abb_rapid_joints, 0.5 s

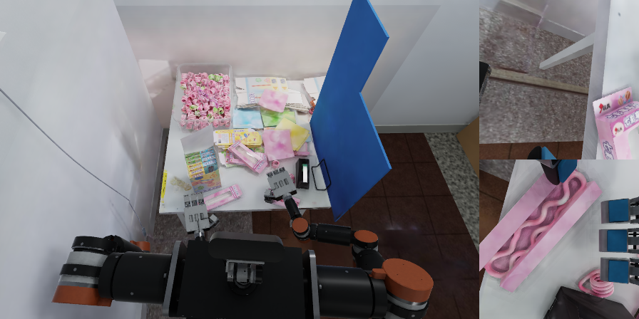R joints 139 -83 -9 76 -38 -59 -89, 475 -143 49, -2 -21 -98, -98 22 -3, 43, tips -101 -62 138, -105 -120 139, -77 -133 135, -52 -152 133. L joints -90 -98 -15 63 -91 91 -106, 339 187 11, 5 3 -100, 68 73 6, 121, tips -103 43 145, -144 185 138, -114 201 137, -82 213 136. Camera -85 13 1311, 50 2 -86, 6 -100 2
T_ROB_R: MoveAbsJ [139.0,-83.5,-8.5,76.1,-37.5,-59.0,-88.5], vmax, fine, tool0;
T_ROB_R: g_MoveTo 43.1;
T_ROB_R: Set_thumb [-100.5,-62.4,137.9];
T_ROB_R: Set_index [-104.9,-119.7,139.1];
T_ROB_R: Set_middle [-76.6,-132.9,134.7];
T_ROB_R: Set_ring [-52.2,-152.0,132.7];
T_ROB_L: MoveAbsJ [-90.1,-98.4,-15.5,63.5,-90.8,91.0,-105.7], vmax, fine, tool0;
T_ROB_L: g_MoveTo 121.1;
T_ROB_L: Set_thumb [-103.1,42.7,145.4];
T_ROB_L: Set_index [-144.1,185.4,137.6];
T_ROB_L: Set_middle [-114.4,201.3,136.6];
T_ROB_L: Set_ring [-82.2,212.8,136.0];

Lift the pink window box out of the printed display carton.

T_ROB_R: MoveAbsJ [139.0,-83.3,-7.9,77.9,-37.0,-59.9,-89.7], vmax, fine, tool0;
T_ROB_R: g_MoveTo 51.7;
T_ROB_R: Set_thumb [-100.6,-61.3,138.6];
T_ROB_R: Set_index [-107.4,-123.5,140.5];
T_ROB_R: Set_middle [-78.9,-136.6,136.3];
T_ROB_R: Set_ring [-54.5,-156.1,134.3];
T_ROB_L: g_MoveTo 125.1;
T_ROB_L: Set_thumb [-103.0,42.8,145.4];
T_ROB_L: Set_index [-143.7,184.8,137.9];
T_ROB_L: Set_middle [-114.0,200.7,136.8];
T_ROB_L: Set_ring [-81.8,212.1,136.2];
